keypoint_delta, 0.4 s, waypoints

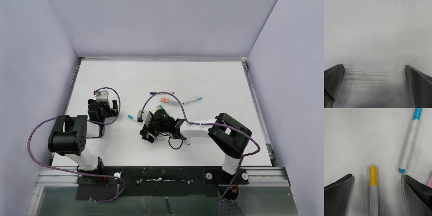R -77 908 384, -79 57 22, 28 1 96, 66. L -301 918 537, 0 40 92, 100 2 0, 92. Camera 954, 1 87 50, 100 -1 0

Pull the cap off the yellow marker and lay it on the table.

R495504498498493501492492494 L500500500
